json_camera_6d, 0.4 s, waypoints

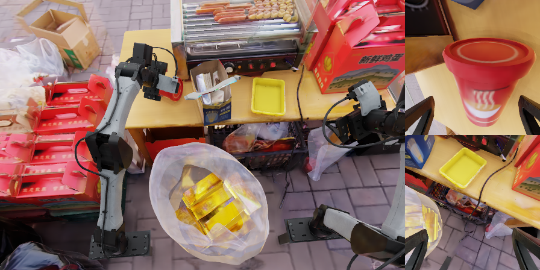R 402 -55 676, -24 -21 95, 88 -47 12, 97. L -161 -209 951, 26 -8 96, -22 97 14, 98. Camera 816, -2 -48 -88
{"right": {"position": [0.402, -0.055, 0.676], "rotation": [-0.420, -0.858, -0.294, 0.876, -0.468, 0.116], "gripper": 0.097}, "left": {"position": [-0.161, -0.209, 0.951], "rotation": [0.941, 0.246, -0.231, -0.218, 0.966, 0.139], "gripper": 0.098}}

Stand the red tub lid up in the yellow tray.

{"right": {"position": [0.402, -0.055, 0.676], "rotation": [-0.419, -0.859, -0.294, 0.876, -0.468, 0.117], "gripper": 0.098}, "left": {"position": [-0.154, -0.203, 0.985], "rotation": [0.942, 0.241, -0.235, -0.222, 0.969, 0.107], "gripper": 0.098}}
